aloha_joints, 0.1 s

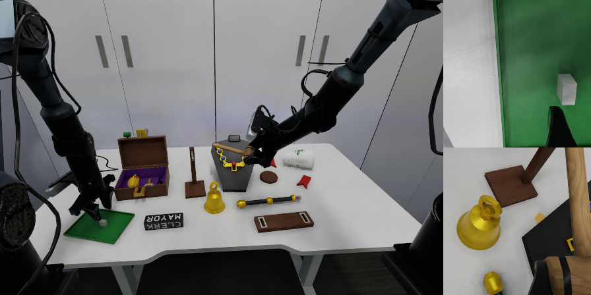R joints 23 107 -40 -49 -23 -2, 336 -79 199, 45 54 -71, 89 -31 34, 48. L joints 9 123 -45 0 13 -66, 276 353 57, 0 0 -100, 97 -25 0, 37. Camera -175 34 505, 87 -5 -48, -6 -100 0
[0.154, 2.154, -0.786, -0.005, 0.232, -1.147, 0.37, 0.405, 1.860, -0.697, -0.850, -0.410, -0.027, 0.48]

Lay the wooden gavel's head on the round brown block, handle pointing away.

[0.154, 2.154, -0.786, -0.005, 0.232, -1.147, 0.38, 0.376, 1.789, -0.717, -0.353, -0.350, -0.291, 0.04]
